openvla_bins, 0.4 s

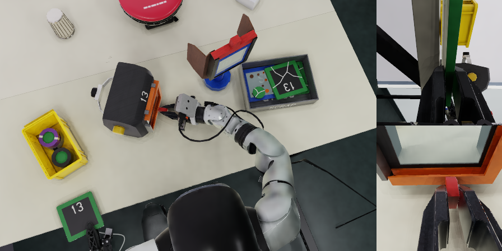R -69 -44 957, -93 -12 34, 21 -95 23, 10. L -269 279 906, -34 -91 24, -1 -25 -97, 7. Camera 955, 0 -24 -97

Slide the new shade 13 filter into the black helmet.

128 128 128 128 128 128 0 146 125 105 120 102 145 0
